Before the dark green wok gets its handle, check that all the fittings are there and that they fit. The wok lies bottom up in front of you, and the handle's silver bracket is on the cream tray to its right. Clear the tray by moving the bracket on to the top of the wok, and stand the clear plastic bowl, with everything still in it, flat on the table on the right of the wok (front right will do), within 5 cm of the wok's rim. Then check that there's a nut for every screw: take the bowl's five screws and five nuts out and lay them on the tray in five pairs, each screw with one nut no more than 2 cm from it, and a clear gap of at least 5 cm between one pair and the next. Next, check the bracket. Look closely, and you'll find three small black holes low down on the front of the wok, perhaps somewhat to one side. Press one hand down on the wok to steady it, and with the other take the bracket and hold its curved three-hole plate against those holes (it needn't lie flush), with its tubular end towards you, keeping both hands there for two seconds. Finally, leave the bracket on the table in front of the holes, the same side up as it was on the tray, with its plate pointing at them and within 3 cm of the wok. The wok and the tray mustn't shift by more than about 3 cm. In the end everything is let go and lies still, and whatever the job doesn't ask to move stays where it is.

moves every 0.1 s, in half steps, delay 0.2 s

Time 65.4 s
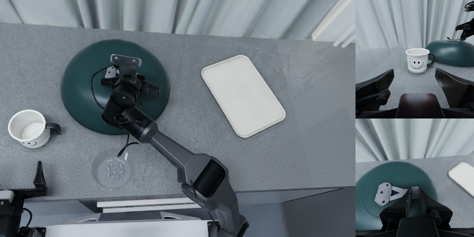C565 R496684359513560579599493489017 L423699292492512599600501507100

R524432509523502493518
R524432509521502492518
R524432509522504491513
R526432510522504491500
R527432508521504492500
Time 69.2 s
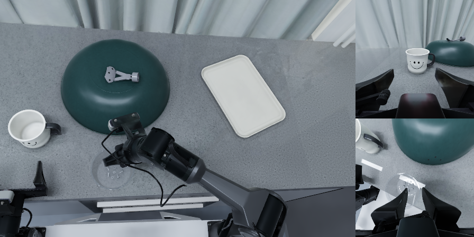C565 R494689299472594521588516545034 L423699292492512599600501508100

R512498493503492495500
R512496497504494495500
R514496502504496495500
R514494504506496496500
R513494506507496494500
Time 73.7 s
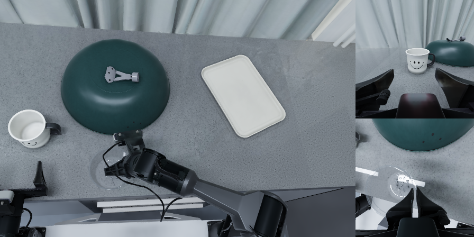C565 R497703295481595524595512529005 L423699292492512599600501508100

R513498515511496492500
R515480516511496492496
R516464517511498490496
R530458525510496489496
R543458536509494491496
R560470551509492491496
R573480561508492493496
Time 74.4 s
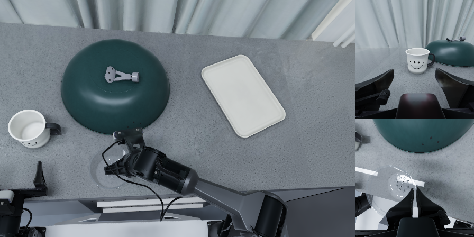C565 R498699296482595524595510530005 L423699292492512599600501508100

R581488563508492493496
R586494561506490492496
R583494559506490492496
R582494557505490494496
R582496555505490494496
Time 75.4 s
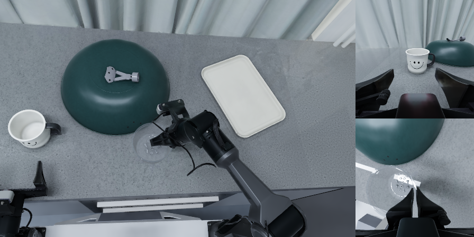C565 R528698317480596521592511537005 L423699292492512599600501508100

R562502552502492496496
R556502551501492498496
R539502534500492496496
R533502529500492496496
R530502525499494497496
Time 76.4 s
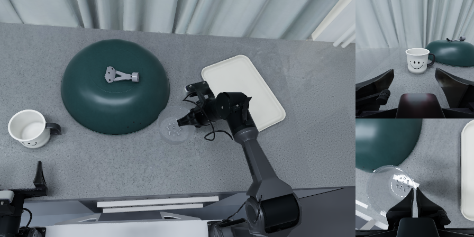C565 R543699332477595521590513542005 L423699292492512599600501508100

R520500509
R518500509
R518500509
R514498504
R510496498
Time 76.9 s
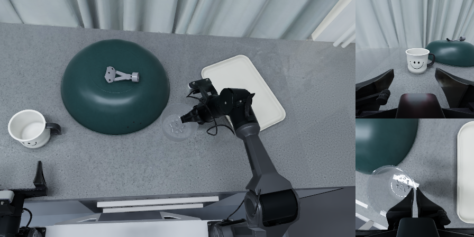C565 R545700335476595520590513542005 L423699292492512599600501508100

R509496495
R507496494
R507496494
R507496494
R507496494
R507496494
R507496494
R506498496
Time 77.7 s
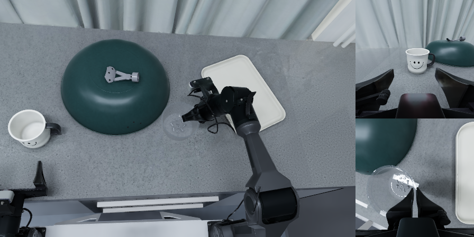C565 R545699335476595520590514542005 L423699292492512599600501508100

R505500498
R504500500
R504500500
R504500500
R504500500
R504500500
R504500500
R504500500
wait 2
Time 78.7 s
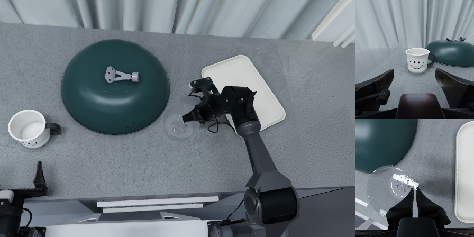C565 R546699335477595519589513543005 L423699292492512599600501508100

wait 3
R498504499
R498510499
R498512499
R496518500
R496520500502500501496
R496518500
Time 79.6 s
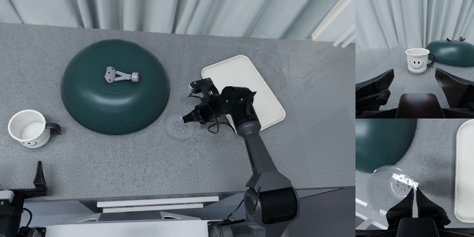C565 R546700335477596518589513543005 L423699292492512599600501508100

R495518502
R495518502
R495516502
R500500500
R500500500
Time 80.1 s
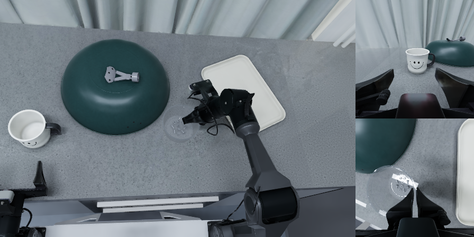C565 R546702335477595520589513543005 L423699292492512599600501508100

hold
hold
hold
hold
R500502500500500500526
R500502500500500500526
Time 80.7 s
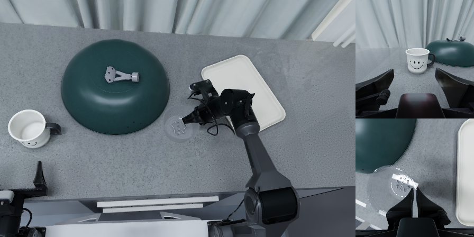C565 R546702335477595520589513543005 L423699292492512599600501508100

R500502500500500500517
hold
hold
hold
hold
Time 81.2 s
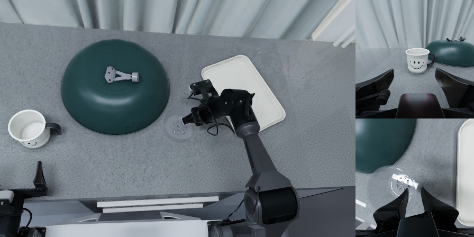C565 R546702335477595520589513543029 L423699292492512599600501508100

R498476499504500502500
R498450499508500502500
R485436495512494499484
R472430489512486497484
R451450481511476490493
R432470476511466485500
R429502477506466483500
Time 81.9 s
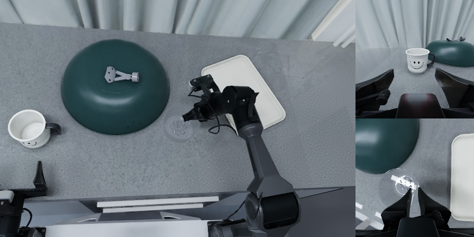C565 R543693335477594524586509550014 L423699292492512599600501508100

R432524481501468480500
R453548491496480485500
R476558500494492488500
R489556504494498493500
R493550506
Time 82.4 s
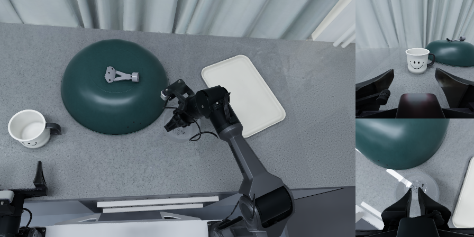C565 R531698331482597519575501566014 L423699292492512599600501508100

R494534504
R495526502501500498500
R496522500
R496522500
R496522500499500497500
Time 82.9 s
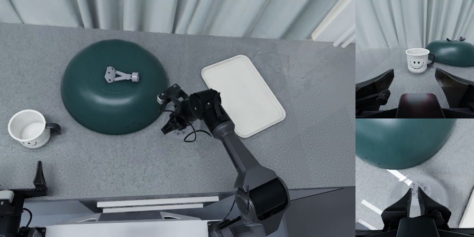C565 R530705332484597517576501566014 L423699292492512599600501508100

R496522500
R496520500
R496520500
R496514500
R496508498
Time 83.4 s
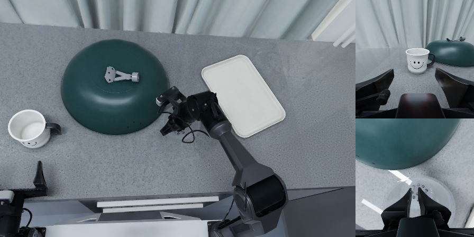C565 R530709332484597516576502565014 L423699292492512599600501508100

R496504498
R497502496
hold
hold
hold
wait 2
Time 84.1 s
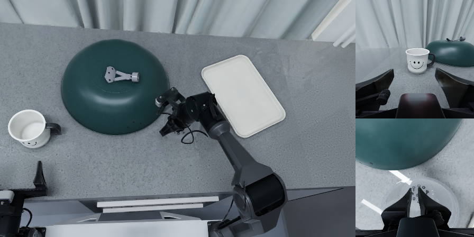C565 R530711332484597516576502565014 L423699292492512599600501508100

hold
hold
hold
hold
R498500499497500501500
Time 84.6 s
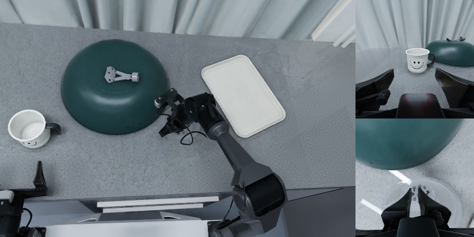C565 R530711331485598516576501566014 L423699292492512599600501508100

R496504498
R496508498495500502500
R496512498
R496516498494500499500
R496518498494500499500
R496520498494500499500
R496520498494500499500
R496520498494500499500
R496520498494500499500
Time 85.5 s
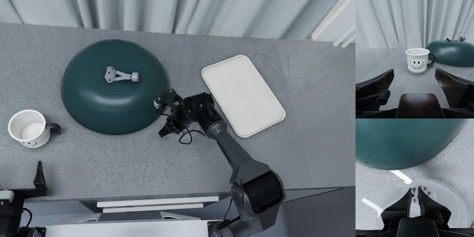C565 R529713331486598514576502565014 L423699292492512599600501508100

R499516497494500499500
R500500500500500500500
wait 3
R498502499498500499495
R498502499498500499495
R499502497498500499495
R501502498498500499495
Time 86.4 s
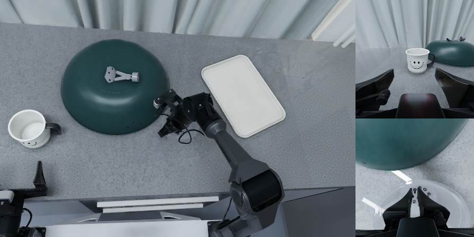C565 R529714332486598514576502565010 L423699292492512599600501508100

R501502498498500499495
R501502498498500499495
R501502498498500499506
R501482498504500502500
R501462498509500504500
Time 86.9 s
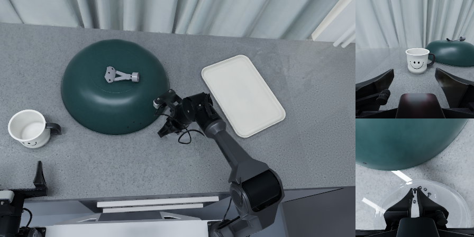C565 R529714332486598514576502565009 L423699292492512599600501508100

R507440494513500506500
R511424490514500507500
R519412483511500505500
R526406479508498506500
R526416482506500505500
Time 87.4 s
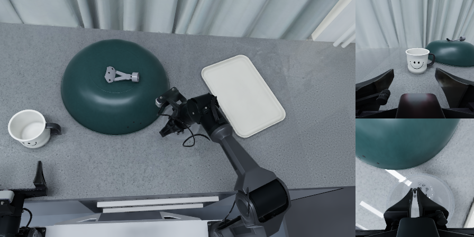C565 R530704330483596520576500566009 L423699292492512599600501508100

R524432487507500503500
R512460493
R504478500
R503490504
R502492505
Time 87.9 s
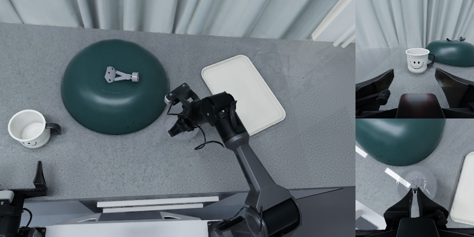C565 R534692327482595524575498566009 L423699292492512599600501508100

R502494505
R500494504
R500494504
R500494504
R500494504
R500494504
R500494504
R500494504
R499496502
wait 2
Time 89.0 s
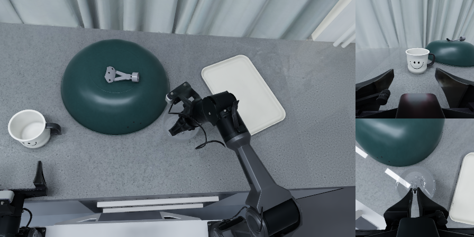C565 R534691328481595525575498566009 L423699292492512599600501508100

hold
R527502513501502498500
R555504524502506496500
R550502521502506496500
R555504524501506494500
R562504527501506494500
R577506534502508492500
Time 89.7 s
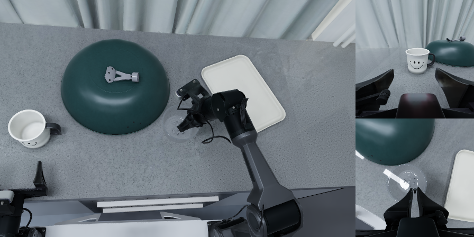C565 R542691331483595526578496563010 L423699292492512599600501508100

R554508526501504494500
R554510526501504494500
R563508530502506492500
R576508536502508490500
R553508528501506494500
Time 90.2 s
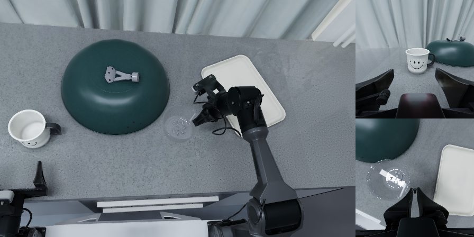C565 R555691337488595528580493559010 L423699292492512599600501508100

R555508528503506493500
R566506534504506491500
R580504540504508491500
R559504530503506493500
R559504530504506491500
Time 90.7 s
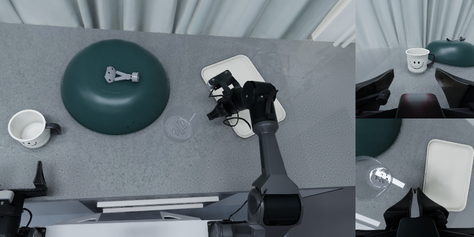C565 R568691343493595530583489555010 L423699292492512599600501508100

R566504534504506491500
R582502541507508490500
R561502531506506492500
R561500529505506489500
R568498534505506489500
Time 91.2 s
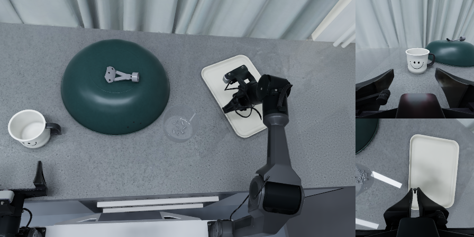C565 R581692349498595532585485550010 L423699292492512599600501508100

R583496540508508488500
R562498527504506491500
R562496527504506491500
R569494533507508490500
R581494534508510488500
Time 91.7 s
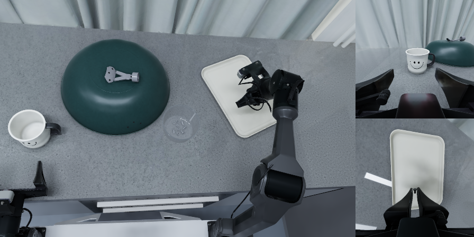C565 R593693355503594534587481546010 L423699292492512599600501508100

R584510533503510488500
R583524535501508489500
R556518527502504492500
R533532515499502493500
R517544510497502496500
